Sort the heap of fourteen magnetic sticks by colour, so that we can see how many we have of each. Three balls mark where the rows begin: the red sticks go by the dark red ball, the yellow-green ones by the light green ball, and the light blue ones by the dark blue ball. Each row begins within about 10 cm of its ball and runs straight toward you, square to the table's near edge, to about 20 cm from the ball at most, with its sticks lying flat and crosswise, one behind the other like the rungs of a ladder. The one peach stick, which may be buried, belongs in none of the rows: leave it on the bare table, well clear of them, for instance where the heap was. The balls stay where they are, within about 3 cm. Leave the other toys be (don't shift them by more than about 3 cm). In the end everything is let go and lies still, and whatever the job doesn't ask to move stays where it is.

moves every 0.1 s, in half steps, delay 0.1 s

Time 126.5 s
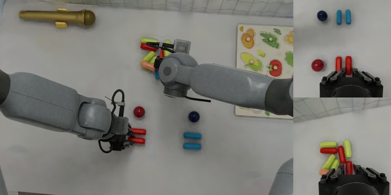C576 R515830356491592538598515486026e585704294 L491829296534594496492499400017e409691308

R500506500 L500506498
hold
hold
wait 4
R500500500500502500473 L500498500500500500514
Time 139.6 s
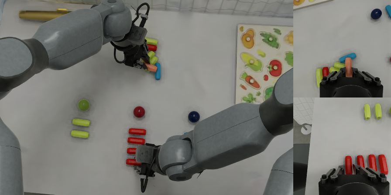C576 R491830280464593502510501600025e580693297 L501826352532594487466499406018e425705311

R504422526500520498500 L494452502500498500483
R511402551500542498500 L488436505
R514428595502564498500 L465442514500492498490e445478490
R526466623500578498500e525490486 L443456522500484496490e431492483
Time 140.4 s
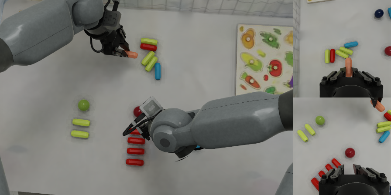C576 R501814311481595523579501561026e587688294 L484814359534594492482499402018e409699307

R527498628496582498500 L443528520500484498490e469530482
R525498629496576500500 L463548515500488498490e485544487
R521498609498552500500 L484552503498494498490
R516498591500532500500e490536503 L492544503
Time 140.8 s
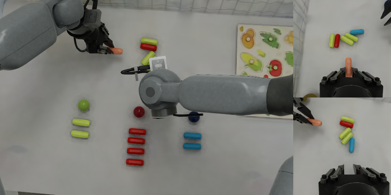C576 R507814335497596526599501510026e584693296 L474820362536593495491498400018e403704304

R507500548500516500500e500530498 L500522504
R499502514498506502500 L502508500
hold
hold
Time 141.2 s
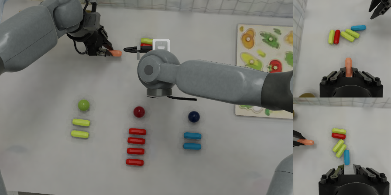C576 R509814344500596526600500500026e583697296 L473824362536593495492498400018e404707304

hold
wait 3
R499528520 L500512502
R499558540 L500524502
R500576536 L498530498
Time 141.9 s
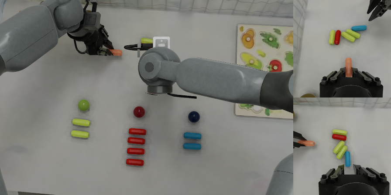C576 R508817347498596526600502500026e582699296 L474825363536593496492499400018e405707304

R499578518e480562499 L496524498
R498560502e490554495 L496518500
R498544494 L498518498
R496520496 L498512498
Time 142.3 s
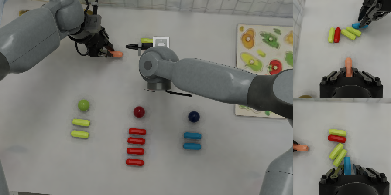C576 R509830350499597526600501499026e578708297 L474829363537593496492499400018e407710304

R496508498 L498506498
hold
hold
hold
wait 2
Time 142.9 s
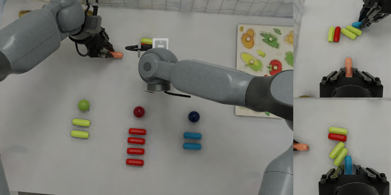C576 R509832350499597526600501500026e577710296 L474830363536593496492499400018e407711304

hold
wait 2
R502500500500502500473 L500500498500500500514
R502500500500502500473 L500498498500500500510
R500474500500500500483 L500486500500500500508
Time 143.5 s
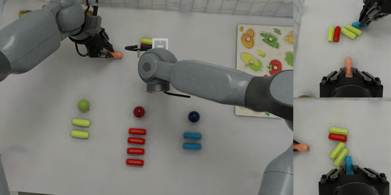C576 R508832350499597526600501499017e578709296 L474830363536593496492499400022e407710304

R500446500500500500483 L500474500
R508412475500476506483 L500444502502492500500
R521392449499452510490e602426461 L500424500502482500500
R548426407495432512490e626428437 L523426490506462500500
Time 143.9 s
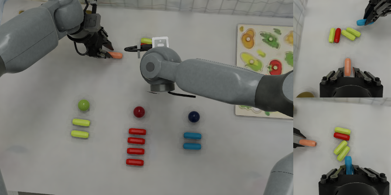C576 R508821345494597524599503512017e584704294 L473824363535593497496499400026e403707303

R560468380491422515490 L545440479508446499500
R574496355487416509490 L561464456506442500500e454528467
R573498357485414509490e570428439 L563480456506442502500e490496495
R569496359482414507490e534412464 L565492452506442502500
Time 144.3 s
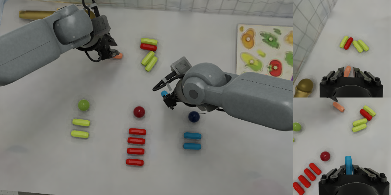C576 R516815321474596508574515565018e604693282 L480814361531593517536505407026e395705299

R575496359484410501490 L553496456507440508500
R572504355484416499490 L555498452505438510500e552514527
R563510363484428499490e475436512 L562502446503436510500e566536528
R540540413490456499490e456466535 L565502450502454506500
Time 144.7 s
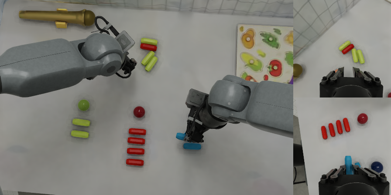C576 R529815292475595480524526594018e607681278 L489813355517593532571510431026e401704303

R525566460498478494490 L557502456500472504500
R509550487500492496490 L528502476500488500500e533496514
R501518488 L512498493e513484509
L496498502
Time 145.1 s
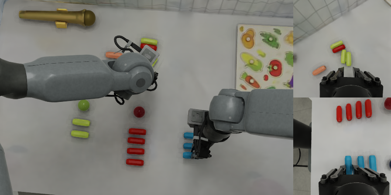C576 R533824284480595474510528595018e601679283 L498814349510593535582512445026e411708307

hold
hold
R500510500 L513526515
R500520500 L524554530
R502524500 L518568527
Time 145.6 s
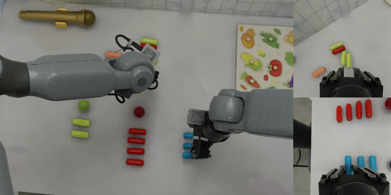C576 R533825284480594474510528595018e601679284 L500817350510593535582512444026e413708307

R502522500e475496520 L503562520e543514509
R502518500e471490520 L499544510e533498508
R506514500 L497528508
R502510502 L496520506
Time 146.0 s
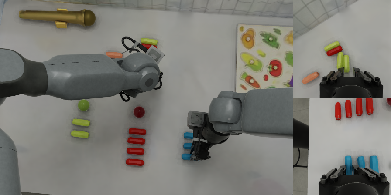C576 R533829283480594474509529595018e598680287 L502827353510593535582512444026e421712309

R500510502 L498522502
R500508500e487496509 L498516500
Re487492509 L500506500e510494503
Le508492503
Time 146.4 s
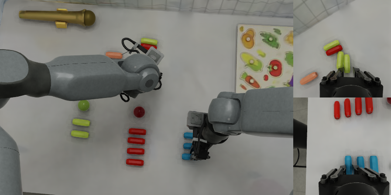C576 R533831283480594474509529595018e596681288 L502831353510593535582512444026e422713309

R500498504
hold
hold
hold
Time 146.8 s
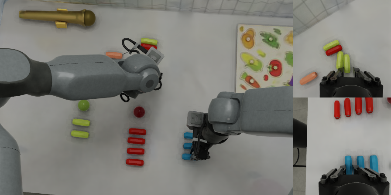C576 R533831283480594474509528595018e595680288 L502831353510593535582512444026e423712309

hold
hold
R500498500500502500514 L500500502500500500473
R500498500500502500510 L500500502500500500473
R502496500500500500508 L500474500500500500483
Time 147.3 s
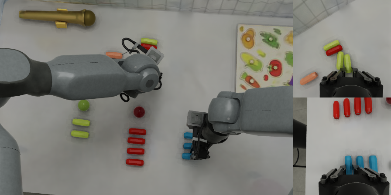C576 R533830284480594474510528595022e595680288 L502831354510593535582512445018e422711309

R502494502 L500448500500500500483
R502486504e488478503 L483414479496516496483e452426501
R500480504e488472503 L463398456490530495490e419398491
R500474506 L425432425485542493490
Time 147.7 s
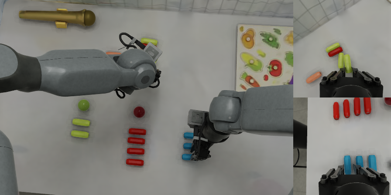C576 R533829284480594474510528595026e595678288 L500819351513594532578510439018e416703309

R501472508 L409476396481552491490
R502468506498500498500 L389506375476554496490
R502464502496500498500 L396500383476556496490e427434457
R500462506494498496500e476460504 L398498389476556498490e452428465
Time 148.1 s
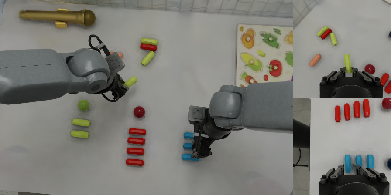C576 R533823285481594473510529595026e593672288 L482813331527596511550496414018e395689301

R499462510494498494500e464456508 L390500391476556502490
R501468520495496492500 L390502389476554504490
R504472524496496494500 L392500391478550503490
R504480528496498494500 L403516398480542503490
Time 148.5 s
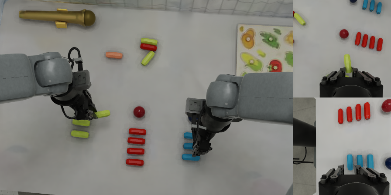C576 R534816286484593468509534594026e588666289 L461813309526595484511480403018e388678295

R502486532496498494500e459482515 L409534404482536505490
R500492530496498496500e455484517 L444560438490520505490
R504496530498498496500 L476574470496506502490
R506498524498498496500 L493562490
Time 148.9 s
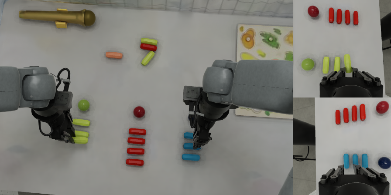C576 R534813291487592464509537592026e582663291 L447821294519594470492471405018e387678294

R503500520 L496542498e500538504
R501500512 L502520502e494522498
L500506500
hold
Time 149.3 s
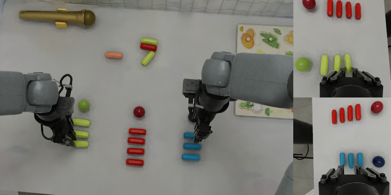C576 R535813294489592463509538592026e580663292 L447829293518594470492471405018e388685296

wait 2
L498500502500498500514
L500498500500498500510
L500474506500500500507
L503450514
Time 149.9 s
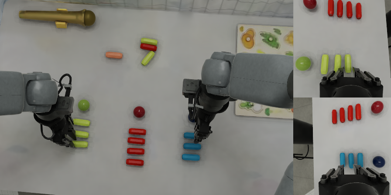C576 R535813294489592463509538592026e580663292 L446828293518594470492471405027e387684295

L527426540506484498500
L550416559508468497500
L578444589514458499500
L593480608516452499500
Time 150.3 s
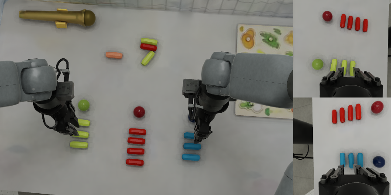C576 R535813294489592463509538592026e580663292 L453814303523595477508475404027e385679292

L598500610516446501500
L596502616516442503500
L600500614516444505500
L598500614517444507500e578534551
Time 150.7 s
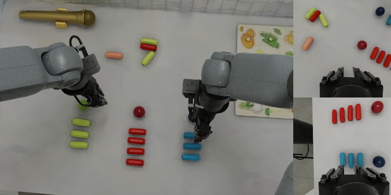C576 R535813294489592463509538592026e580663292 L472813327526597499546487412027e391685298

L598500612513448507500e596526556
L594500614513452507500
L577502599510464505500
L564504580506478504500
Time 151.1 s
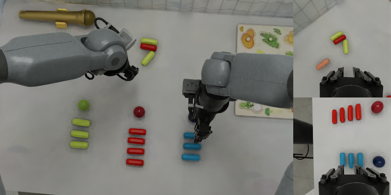C576 R535813294489592463509538592026e580663292 L491813349518597516575497434027e408691307

L531504546502490502500e557494518
L509502517e529486508
L494502504
hold
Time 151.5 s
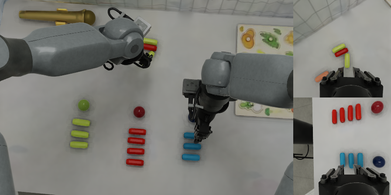C576 R535813294489592463509538592026e580663292 L497813356516597518579498439027e418692311

hold
hold
L511530515
L522560531
L518576525
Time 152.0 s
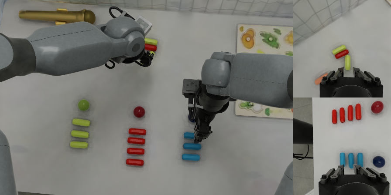C576 R535813294489592463509538592026e580663292 L499817358516597518579498439027e421694311

L507574520e550536505
L501556510e538520503
L496538504
L496518502
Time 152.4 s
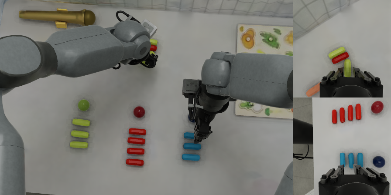C576 R535813294489592463509538592026e580663292 L501829361516597518579498439027e429701312

L500508500
hold
hold
hold
R499502518 L502500500500500500473
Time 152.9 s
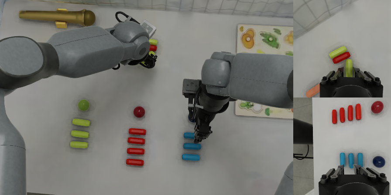C576 R535813294489592463509538592026e580663292 L500831362516597518579499439027e430702312

R500502536504502502500 L500500500500500500473
R498502564512502503500 L500476500500500500483
R495500577515502507500 L500452500500500500483
R490500587518504507500 L487416483498512498483e468422500
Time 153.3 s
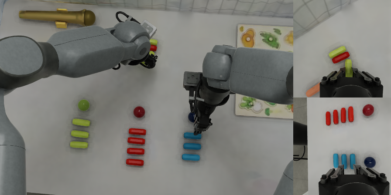C576 R534813303487594467509534594026e579663293 L500829361516597518579499439018e429699312

R488502589518506507500 L475396462496522496490e449398493
R482500587519504509500 L445428424494532496490
R482500589521506509500 L428472391490538497490
R478500588521506509500e520522499 L417500367486542499490
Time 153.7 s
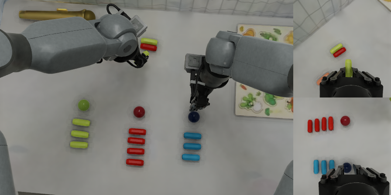C576 R532814320481596480510522597026e580665293 L493813352521597513568495426018e418684310

R474500584521506511500e520526499 L423498371486544497490
R470502584521508511500 L423498375486544497490e454448475
R469502582521508509500 L419500375484544499490e468446476
R465500581521508509500 L417498375484546501490
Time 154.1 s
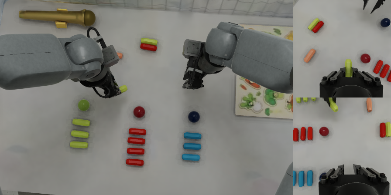C576 R526814338475597496513507599026e582669293 L478814327524597496541486410018e405676305

R461500579519506509500 L416498377486544501490
R459500577519506509500 L418498377486542501490
R457502577518508507500 L419498375486540501490
R456502567515506507500 L424508383488534503490
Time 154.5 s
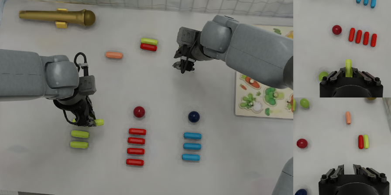C576 R519814354470595511518494598026e581674295 L461814303519596480510478403018e400670301

R458502561510504505500e489536511 L428518385488532503490
R465502550506504504500e489534511 L455542425492520503490
R469502542504502504500 L481564463496506500490
R483502521 L495544490e497544508
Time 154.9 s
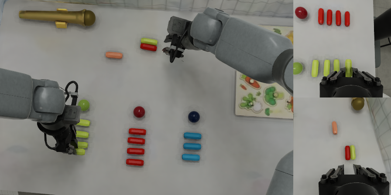C576 R512814366467593518521488597026e578679297 L450820285513595471493472404018e398670300

R493500509 L498516498e490520499
L502500506
hold
hold
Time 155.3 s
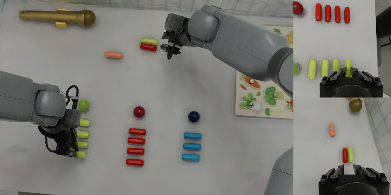C576 R511814368467592519521488597026e576682298 L449824284514595471492472404018e398675301

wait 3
R478528503 L500508500
R458556507 L500518500
R458568499 L500524500
R470566498 L502522502
R488548499e496552502 L502516502
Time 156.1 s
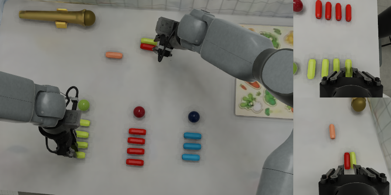C576 R505824369467592519521488597026e571689300 L449827284513595471493471404018e398677301

R496532498e508542497 L502512502
R500524500 L502510502
R506524502 L502512502
R504514500 L502508502
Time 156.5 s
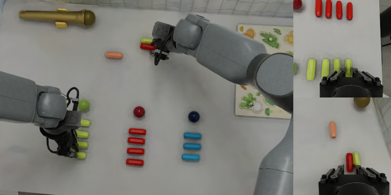C576 R503830369467592519521488597026e570696301 L449829284513595471493471404018e399679302

R502506500
hold
hold
hold
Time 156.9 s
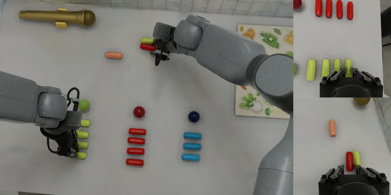C576 R504831369467592519521488597026e570697301 L449830285513595471493471404018e399680303

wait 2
R500500500500500500473 L500498500500500502514
R500500500500500500473 L500496500500500502510
R500474500500500500482 L502476506500500500508
R500448500500500500483 L503454510
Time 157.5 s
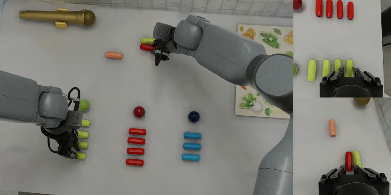C576 R504831368467592519521488597018e571696300 L449829285513595471493472404026e400679302

R498414474500498500483e549444485 L512424531502500500500
R495394448e565428476 L521404547504500498500
R485424403496498504490 L544434587508502495500e501462490
R485464371494496504490 L560472612510500495500e521502513
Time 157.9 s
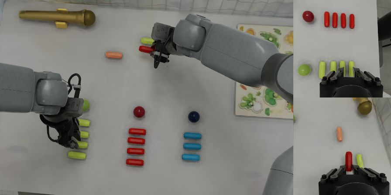C576 R503817361467593518520488597018e578687298 L453815293514595472491473404027e399669300

R486492347492494503490 L565496630512500497500
R486496345492496501490 L563500632514500497500
R486498347492496501490 L563502632514500495500e540532525
R486498345492494503490e519482487 L563502630512500495500e536540524
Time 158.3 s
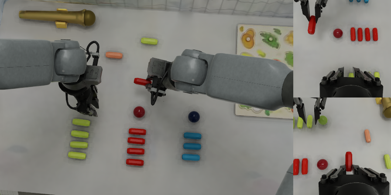C576 R499814333466593513517492598018e587682293 L466813317516597480490481402027e407671304

R486498345492494503490e509482491 L563500632512498495500
R490498346492494501490 L565498634514498495500
R488498344492494501490 L563500634514500495500
R485500343492494501490 L563500632512500495500e553558520
